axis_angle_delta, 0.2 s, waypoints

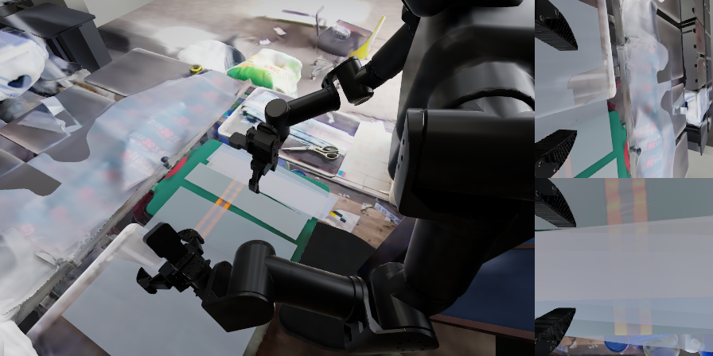R 364 -79 -5, 0 -8 -100, -19 -98 8, 105. L 480 334 166, 79 -22 -57, -28 -96 -1, 105. Camera 146 478 799, 21 -57 -79, -94 -35 1

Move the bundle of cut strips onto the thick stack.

right position: -0.4 -1.3 -0.2; rotation: -0.77 -0.05 0.63 0.1
